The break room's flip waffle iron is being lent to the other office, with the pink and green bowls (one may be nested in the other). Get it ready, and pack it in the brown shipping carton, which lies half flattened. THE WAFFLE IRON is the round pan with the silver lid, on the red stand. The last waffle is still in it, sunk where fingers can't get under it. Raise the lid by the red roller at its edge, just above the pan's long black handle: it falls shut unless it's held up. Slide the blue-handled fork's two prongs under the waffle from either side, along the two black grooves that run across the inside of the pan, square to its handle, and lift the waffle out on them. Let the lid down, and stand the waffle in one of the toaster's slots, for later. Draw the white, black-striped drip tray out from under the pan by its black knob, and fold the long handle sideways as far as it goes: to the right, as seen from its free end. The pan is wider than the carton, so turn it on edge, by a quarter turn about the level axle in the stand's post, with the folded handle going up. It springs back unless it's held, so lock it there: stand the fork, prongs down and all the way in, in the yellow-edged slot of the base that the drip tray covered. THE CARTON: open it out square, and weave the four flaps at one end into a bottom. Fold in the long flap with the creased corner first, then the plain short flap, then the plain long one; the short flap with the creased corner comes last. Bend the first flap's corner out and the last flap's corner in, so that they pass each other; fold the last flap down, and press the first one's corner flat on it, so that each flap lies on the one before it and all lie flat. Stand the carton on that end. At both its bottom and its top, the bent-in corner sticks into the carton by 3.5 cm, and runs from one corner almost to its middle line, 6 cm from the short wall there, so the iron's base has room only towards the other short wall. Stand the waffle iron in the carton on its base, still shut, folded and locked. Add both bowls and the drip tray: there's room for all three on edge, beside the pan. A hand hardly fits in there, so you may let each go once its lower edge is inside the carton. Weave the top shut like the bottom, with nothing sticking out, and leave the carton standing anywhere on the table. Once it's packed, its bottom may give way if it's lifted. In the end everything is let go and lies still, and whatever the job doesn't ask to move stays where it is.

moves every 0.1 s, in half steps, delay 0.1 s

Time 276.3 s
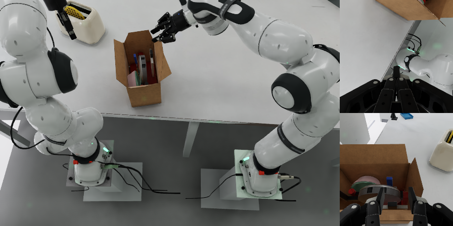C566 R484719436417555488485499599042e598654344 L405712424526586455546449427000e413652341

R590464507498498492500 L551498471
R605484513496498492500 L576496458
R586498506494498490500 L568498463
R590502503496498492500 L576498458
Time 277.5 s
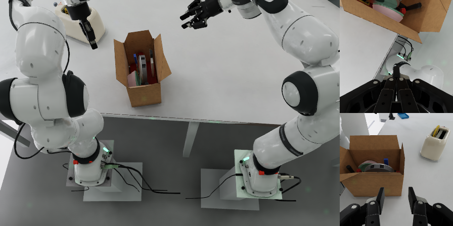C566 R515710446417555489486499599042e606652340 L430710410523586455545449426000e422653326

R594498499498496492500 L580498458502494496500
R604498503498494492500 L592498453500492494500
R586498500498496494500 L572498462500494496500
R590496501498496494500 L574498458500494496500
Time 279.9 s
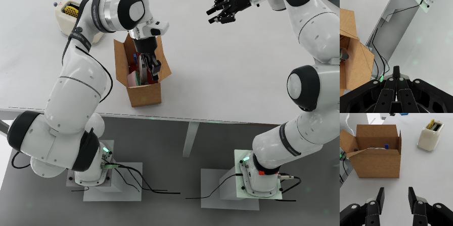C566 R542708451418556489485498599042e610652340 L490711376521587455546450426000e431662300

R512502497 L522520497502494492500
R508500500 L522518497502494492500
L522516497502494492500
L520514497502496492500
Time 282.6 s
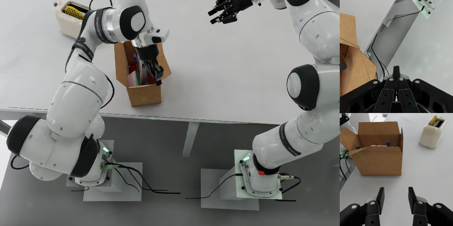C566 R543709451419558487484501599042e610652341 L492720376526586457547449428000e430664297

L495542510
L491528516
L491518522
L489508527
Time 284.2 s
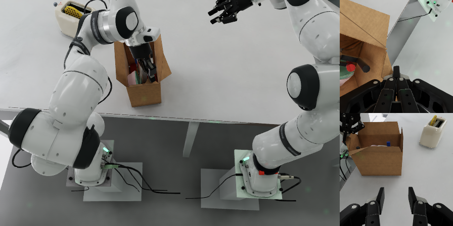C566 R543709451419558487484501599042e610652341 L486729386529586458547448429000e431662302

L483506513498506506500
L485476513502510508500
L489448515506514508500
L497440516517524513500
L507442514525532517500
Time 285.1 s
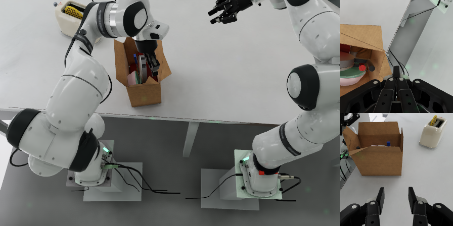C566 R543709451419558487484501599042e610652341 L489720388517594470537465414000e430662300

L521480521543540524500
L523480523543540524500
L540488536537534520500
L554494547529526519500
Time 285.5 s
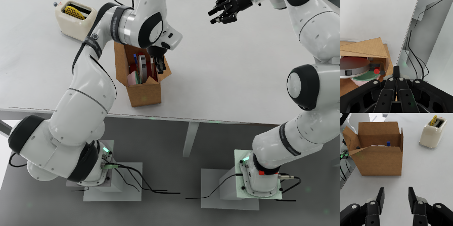C566 R543709451419558487484501599042e610652341 L495718389506599488523487403000e431665296

L548516548517518515500
L538534546509512512500
L510550534500508508500
L485558521498506506500
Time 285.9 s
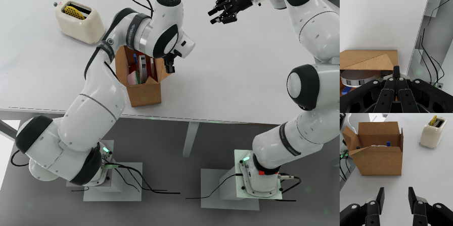C566 R543709451419558487484501599042e610652341 L502721393501600499516499401000e434666295

L479556517496504506500
L483554517498506504500
L497546516498506504500
L507540518498506504500
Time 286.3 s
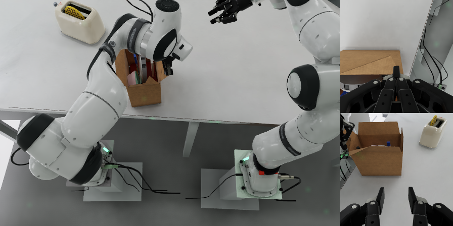C566 R543709451419558487484501599042e610652341 L500729395500600499516499401000e434665296

L519534517498506504500
L525532521498506502500
L519530525496506502500
L511532527496504502500
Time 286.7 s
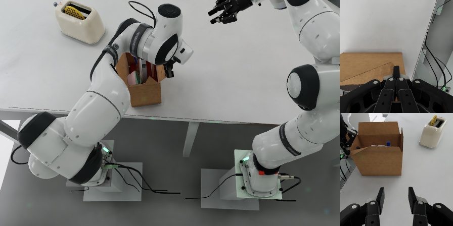C566 R543709451419558487484501599042e610652341 L501734396499600500515500401000e434665297

L505524524496504502500
L505516520
L505510514496504502500
L505506512496504504500
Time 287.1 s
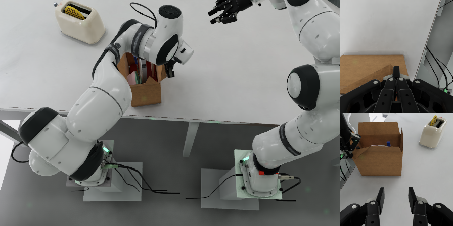C566 R543709451419558487484501599042e610652341 L501737398500600499515499401000e435664299

L529478515498504504500
L555450519498504504500
L564432541
L563424563496502504500
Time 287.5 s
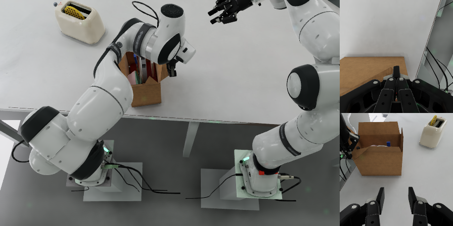C566 R543709451419558487484501599042e610652341 L505734399500600501515501401000e436664301

L536444584492502504500
L511464598488502503500
L499478590488502503500
L493484590488502501500
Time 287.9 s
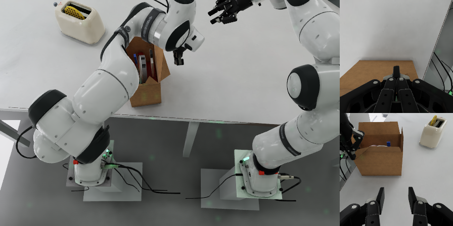C566 R543709450419558487484500599042e610652341 L509729410498600503515503401000e439661311

L494486586490502501500
L496484582494502500500
L503482562
L505480556
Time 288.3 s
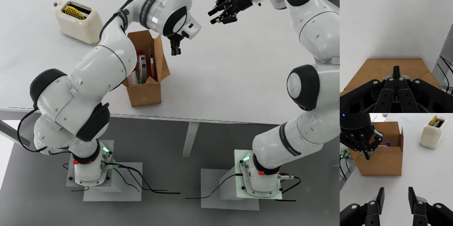C566 R543709450419558487484501599042e610652341 L507730421497600499515499401000e438658324

L505478550
L505478550
L502478548
L502476544
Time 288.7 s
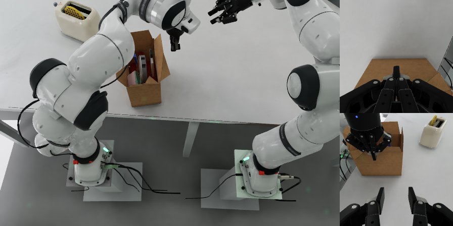C566 R543709450419558487484501599042e610652341 L506730426496600498514499401000e436657332

L502474540
L504474538
L504474538
L502472538
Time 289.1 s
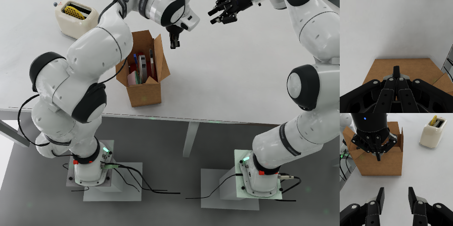C566 R543709450419558487484501599042e610652341 L506731430496600498514498401000e435656336

L502470534
L501468528502502494500
L503466524
L503466520
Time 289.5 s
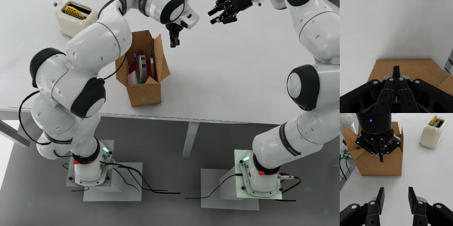C566 R543709450419558487484500599042e610652341 L506731432496600497514498401000e434656340

L503468518
L503468518
L503468518
L503468518
L503468518
L503470518
L501470518
L501472514
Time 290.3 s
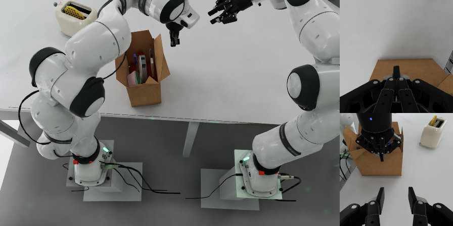C566 R543709450419558487484500599042e610652341 L506730432496600498514499401000e433656340

L501478512
L499480510
L501480510
L501482510
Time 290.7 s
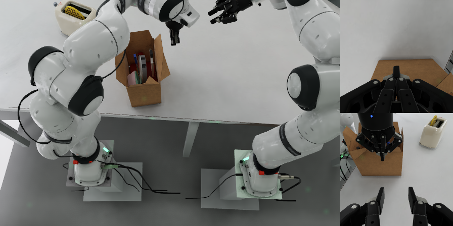C566 R543709450419558487484500599042e610652341 L506730433497600498513498401000e432656341

L501482510
L501482510
L499480510
L499480510
L500482508
L500486506
L500488504
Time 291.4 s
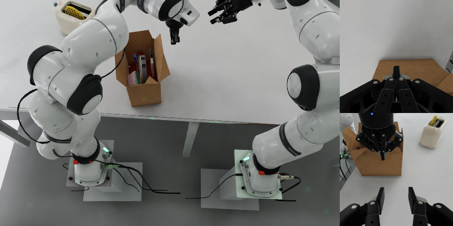C566 R543709451419558487484500599042e610652341 L506729434498600498513499401000e432656342

L498488504
L498488506
L498488506
L498488506
L498488506
L498488506
L498490504
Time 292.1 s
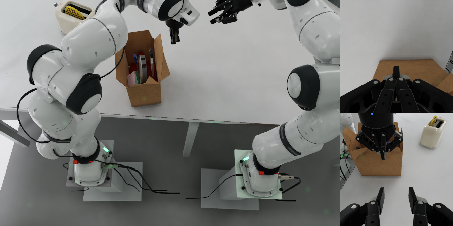C566 R543709451419558487484500599042e610652341 L506728434498600499513499401000e431655342

L498494502
hold
hold
hold
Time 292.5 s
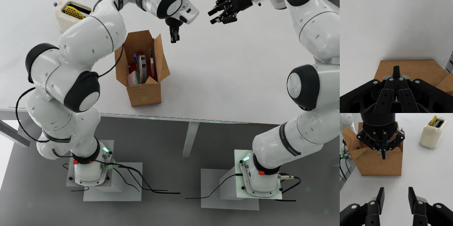C566 R543709451419558487484500599042e610652341 L506727435499600498513499401000e430655343

hold
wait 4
L478516495
L460532492
L443534489500498502500
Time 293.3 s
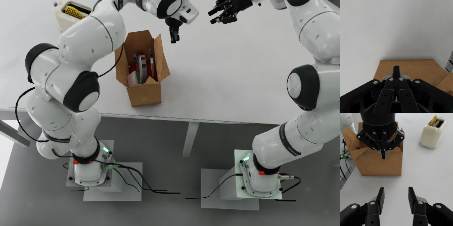C566 R543709451419558487484500599042e610652341 L505728434498600498514498401000e430655343

L437530489
L438506493506500500500
L440484493510502499500
L439472491510502499500
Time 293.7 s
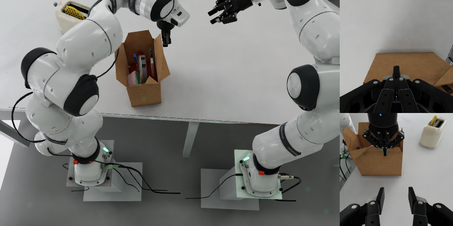C566 R543709451419558487484500599042e610652341 L496732433497600494515495401000e430655338

L437468487510502499500
L435478481508502498500
L433490479506502498500
L433506477
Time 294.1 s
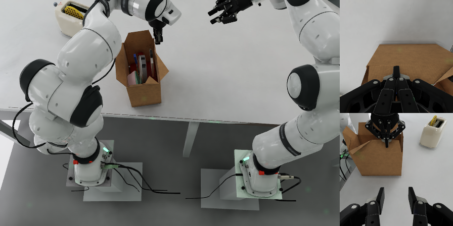C566 R543709451419558487484500599042e610652341 L488728433496600497515498401000e432655330

L435520477
L443534479
L451544480504502494500
L465554486506502494500
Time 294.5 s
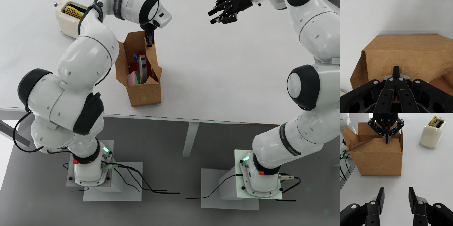C566 R543709451419558487484500599042e610652341 L479731431495600496515497401000e433656325

L473562489508502494500
L484546491508502494500
L490526493508502494500
L492510494506502494500
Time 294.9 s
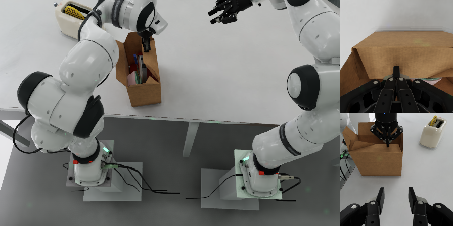C566 R543709451419558487484500599042e610652341 L476738430495600496515497401000e433656323

L492510492506502494500
L492510492506502494500
L492510492506502494500
L490468497506502494500
L490426501506502494500
L488384505504502494500
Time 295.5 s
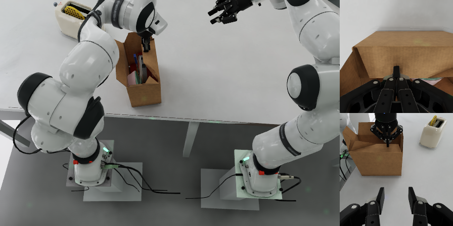C566 R543709451419558487484500599042e610652341 L475738430495600497515498401000e433656322

L492354506504502494500
L492372532504504496500
L487402557504504496500
L487440565
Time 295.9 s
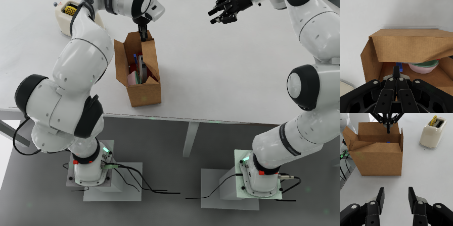C566 R543709451419558487484500599042e610652341 L474720433496600499516500401000e432656323

L490470581498504494500
L493488590496504494500
L497496594496504494500
L503514592496502494500
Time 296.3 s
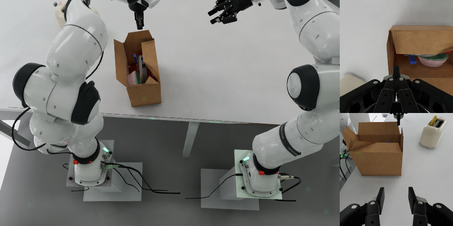C566 R543709451419558487484500599042e610652341 L470715443495600500515501401000e429655332

L506530586498502492500
L513550557500502492500
L518562531500502492500
L518556499
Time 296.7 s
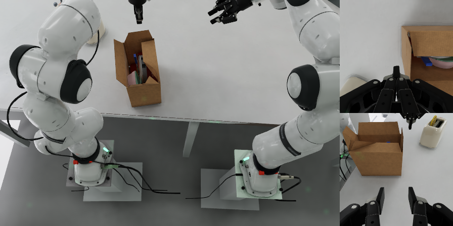C566 R543709451419558487484500599042e610652341 L469720454496600497514498401000e422654345

L515548475
L514530457506500500500
L515514443508498500500
L511506437510498497500
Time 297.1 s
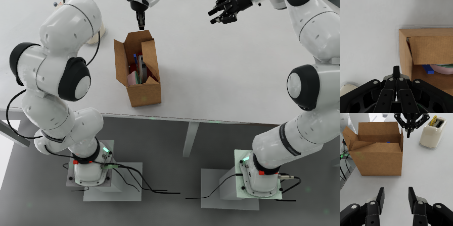C566 R543709451419558487484500599042e610652341 L471728451497600495513495401000e422654346

L507502436510498497500
L503512438510500497500
L501522442510502497500
L500536452508502496500
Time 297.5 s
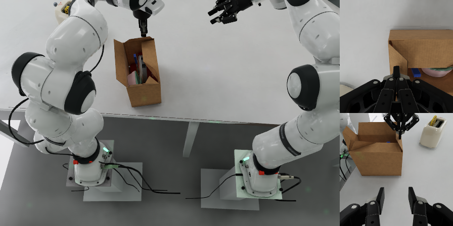C566 R543709451419558487484500599042e610652341 L473729442496600495515496401000e426654337

L500546458508502496500
L498552468508502494500
L497558476506502494500
L497540484506502492500
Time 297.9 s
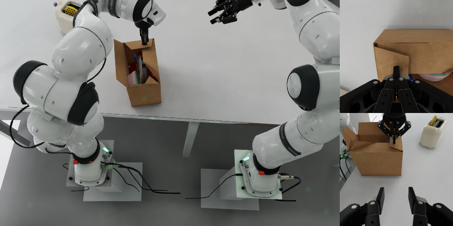C566 R543709451419558487484500599042e610652341 L474736437494600496515497401000e429654331

L496524490506502492500
L496514492506502492500
L498514492504502494500
L498514492504502494500
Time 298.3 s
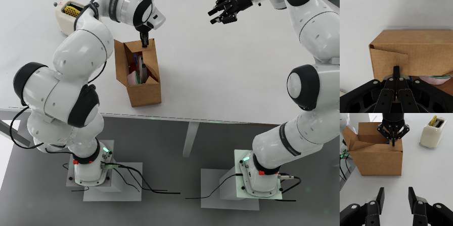C566 R543709451419558487484500599042e610652341 L474738436495600497515498401000e429655329

L496514492504502494500
L491474486504502494500
L487434481504502494500
L483394475504502494500
L487364473504502494500
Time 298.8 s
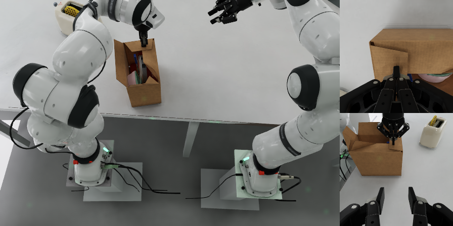C566 R543709451419558487484500599042e610652341 L472735436495600497515498401000e429655328

L470376465506504492500
L454404456504504492500
L452440456504504492500
L442466453501504490500
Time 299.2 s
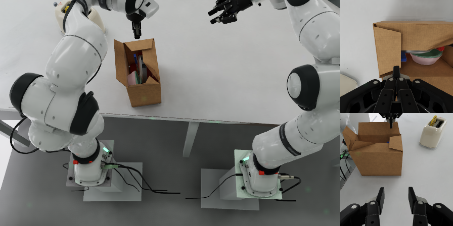C566 R543709451419558487484500599042e610652341 L466719433494600498516499401000e429655322

L433486449503504490500
L431496447503504490500
L425500444503504490500
L427500442504504492500
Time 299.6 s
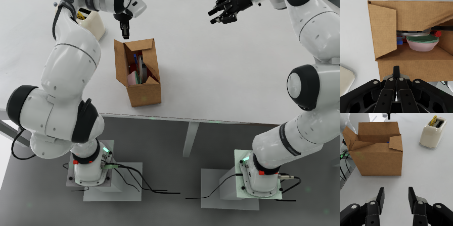C566 R543709451419558487484500599042e610652341 L455716429494600497516498401000e429657315

L433498443503504490500
L456498454505504490500
L464498460505504490500
L472498463506506492500
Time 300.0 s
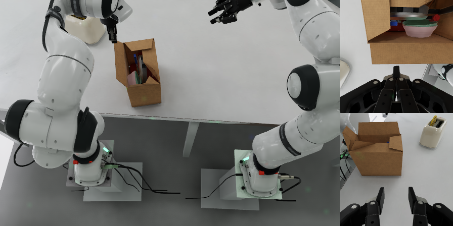C566 R543709451419558487484500599042e610652341 L445716423494600496516497401000e429659308

L474500465506506492500
L476498469506506492500
L479498471506506492500
L483498473506506492500
